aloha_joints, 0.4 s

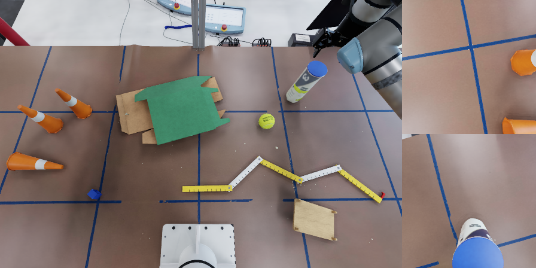R joints 72 -57 89 -105 131 40, 670 -471 264, 0 0 -100, -27 -96 0, 88. L joints -90 -82 -100 -93 -136 6, 454 814 227, 5 1 -100, -19 -98 -2, 88. Camera 188 -8 796, 35 -1 -94, -2 -100 1
[-1.571, -1.434, -1.747, -1.621, -2.367, 0.110, 1.00, 1.263, -0.989, 1.549, -1.831, 2.279, 0.705, 1.00]

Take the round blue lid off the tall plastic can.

[-1.571, -1.434, -1.747, -1.621, -2.367, 0.110, 1.00, 1.253, -0.993, 1.539, -1.810, 2.275, 0.717, 1.00]
